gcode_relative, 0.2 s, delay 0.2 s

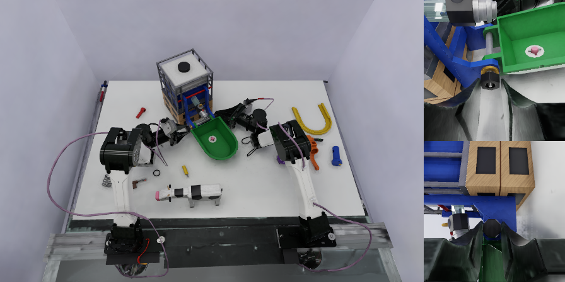R 530 -12 60, 59 81 1, 1 0 -100, 22. L 443 135 68, 47 -88 1, -87 -46 -20, 25. Camera -169 60 981, 52 -3 -86, -3 -100 2

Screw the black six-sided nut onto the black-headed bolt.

T1 G91 G1 X0.0 Y0.0 Z0.0 A0.0 B0.0 C0.0 S0.0
T2 G91 G1 X-1.0 Y-0.8 Z-0.5 A4.1 B-6.7 C-0.2 S0.1
